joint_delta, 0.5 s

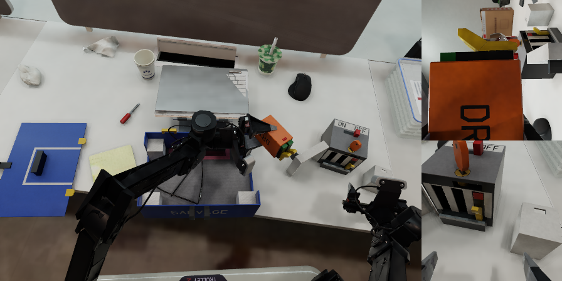R joints -52 63 22 6 -36 -22, 259 -474 99, 87 -16 -48, -18 -98 -1, 77. L joints -40 128 92 35 47 92, 379 -188 210, 4 -100 0, -1 0 -100, 68. Camera 4 8 850, 49 -5 -87, -4 -100 4

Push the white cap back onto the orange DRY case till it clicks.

R473594496604552533501 L500500500500500500459
